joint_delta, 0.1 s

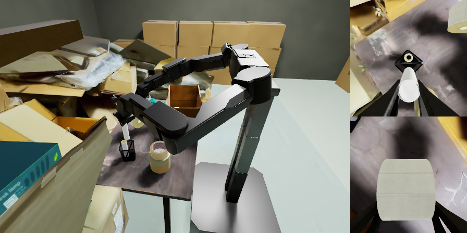R joints -71 18 90 -52 -74 15 54, 600 -81 137, 21 26 -94, 78 -63 1, 68. L joints 73 -40 -77 82 77 7 -66, 570 195 262, 34 -22 -91, -55 -83 -1, 25. Camera 216 869 793, 11 -82 -56, -99 -14 0

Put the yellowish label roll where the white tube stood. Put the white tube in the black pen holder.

R509508502516513546453489 L481504495488491492521489
